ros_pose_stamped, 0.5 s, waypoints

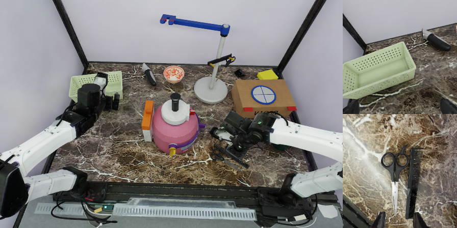R 151 -194 97, 13 9 -99, 82 -57 5, 32. L 349 331 202, 90 4 -43, -5 -98 -21, 91. Camera -198 36 863, 56 2 -83, 4 -100 0
right_pose: {position: {x: 0.1509, y: -0.1938, z: 0.0975}, orientation: {x: -0.883, y: -0.463, z: -0.080, w: 0.012}}
right_gripper: {position: 0.0321}
left_pose: {position: {x: 0.3489, y: 0.3308, z: 0.2021}, orientation: {x: -0.843, y: 0.078, z: -0.526, w: 0.075}}
left_gripper: {position: 0.0912}

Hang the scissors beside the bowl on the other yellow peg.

right_pose: {position: {x: 0.1476, y: -0.1870, z: 0.0770}, orientation: {x: -0.877, y: -0.475, z: -0.066, w: 0.036}}
right_gripper: {position: 0.0306}
left_pose: {position: {x: 0.3489, y: 0.3309, z: 0.2023}, orientation: {x: -0.843, y: 0.078, z: -0.527, w: 0.075}}
